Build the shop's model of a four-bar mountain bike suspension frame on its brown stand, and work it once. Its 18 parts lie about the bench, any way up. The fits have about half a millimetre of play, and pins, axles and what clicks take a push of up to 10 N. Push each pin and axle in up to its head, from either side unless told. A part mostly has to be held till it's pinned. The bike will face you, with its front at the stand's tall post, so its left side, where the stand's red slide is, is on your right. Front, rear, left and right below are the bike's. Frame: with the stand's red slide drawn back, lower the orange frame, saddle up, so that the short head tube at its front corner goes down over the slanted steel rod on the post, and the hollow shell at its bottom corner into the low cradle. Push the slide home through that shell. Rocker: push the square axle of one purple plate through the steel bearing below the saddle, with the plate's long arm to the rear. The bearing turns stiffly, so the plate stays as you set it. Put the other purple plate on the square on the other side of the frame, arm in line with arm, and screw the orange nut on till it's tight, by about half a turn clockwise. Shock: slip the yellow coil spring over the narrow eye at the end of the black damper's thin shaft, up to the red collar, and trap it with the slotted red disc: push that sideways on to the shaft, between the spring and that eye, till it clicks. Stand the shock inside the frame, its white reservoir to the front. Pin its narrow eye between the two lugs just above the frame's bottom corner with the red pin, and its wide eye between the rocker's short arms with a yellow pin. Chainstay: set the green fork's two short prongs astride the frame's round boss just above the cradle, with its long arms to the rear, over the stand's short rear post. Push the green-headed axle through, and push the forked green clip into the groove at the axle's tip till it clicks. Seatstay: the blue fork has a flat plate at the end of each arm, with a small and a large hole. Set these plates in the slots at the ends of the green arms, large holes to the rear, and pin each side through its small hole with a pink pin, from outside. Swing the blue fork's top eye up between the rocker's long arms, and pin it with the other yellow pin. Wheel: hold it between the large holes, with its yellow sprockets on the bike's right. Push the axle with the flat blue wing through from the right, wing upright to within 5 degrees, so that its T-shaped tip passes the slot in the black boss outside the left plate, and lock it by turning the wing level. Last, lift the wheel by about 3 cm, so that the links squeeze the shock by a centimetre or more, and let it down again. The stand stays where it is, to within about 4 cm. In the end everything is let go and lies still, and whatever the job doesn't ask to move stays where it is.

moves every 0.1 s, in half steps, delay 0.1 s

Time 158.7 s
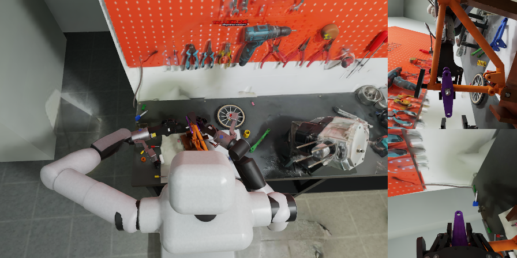C562 R499740395428523566510597477025e582758287 L481745390593510537502595469029e387693311

L461520478483490527500
L461520478483490527500
L461520478480490527500
L460520480480490527500
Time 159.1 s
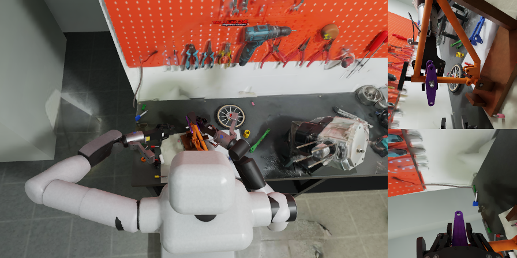C562 R499740395428523566510597477025e582758287 L474750386586532539487589456029e382689301

L463520479483492527500
L463520479483492527505
L463520479483490527505e493506461
L463520479483490527500
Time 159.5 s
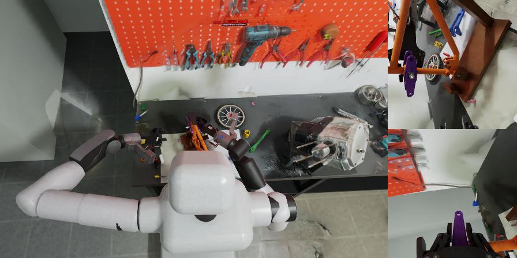C562 R499740395428523566510597477025e582758287 L465756381574555538472577443032e380687293

L464522478480490527500
L464522478480492527500
L466518482481492526500
L464522481483490527500
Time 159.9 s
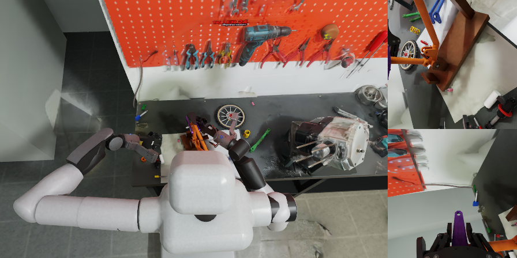C562 R499740395428523566510597477025e582758287 L456762376555577531461557428033e380688289

L465522479481492529500
L465522479480492527500
L466522482483492527500
L465522479481492529500
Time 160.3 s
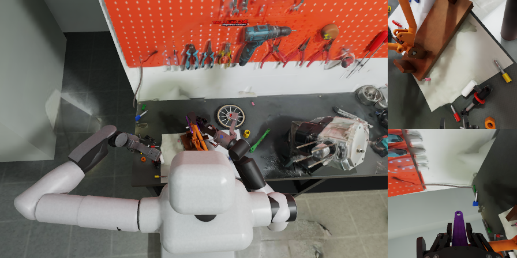C562 R499740395428523566510597477025e582758287 L449767371538590523457539419033e380687291

L467524478480494527500
L470522480481494526500
L473520485485494521500
L478516489489496517500
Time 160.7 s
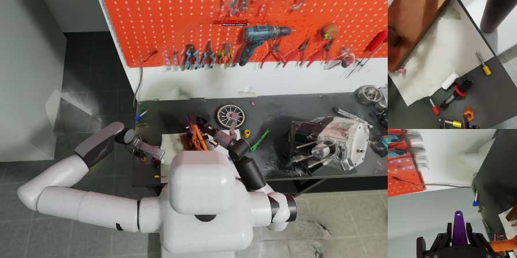C562 R499740395428523566510597477025e582758287 L442772366517598510456517412033e381685298

L485510496494498511500
L488508495495498509500
L485508496494496511500
L487508494494496511500
